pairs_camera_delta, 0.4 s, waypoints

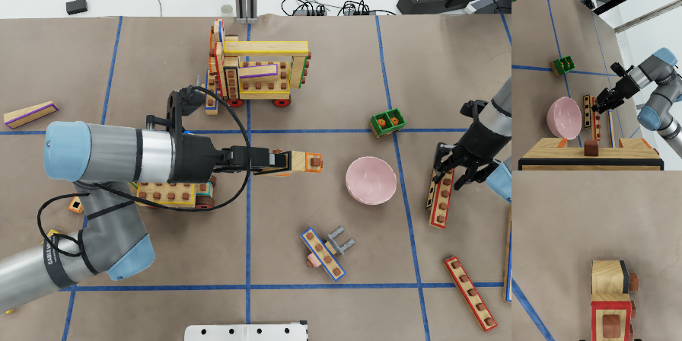R 460 27 792, -15 68 72, 94 32 -12, 46. L 26 -12 563, 89 4 46, 46 -7 -89, 78. Camera 805, 0 -35 -94

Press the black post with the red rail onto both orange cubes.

R: position x=-1 y=+7 z=+11 rotation rx=-0.2 ry=+0.1 rz=+0.0 grip=-1 | L: position x=-12 y=+8 z=+16 rotation rx=+34.3 ry=+1.6 rz=+28.0 grip=-40
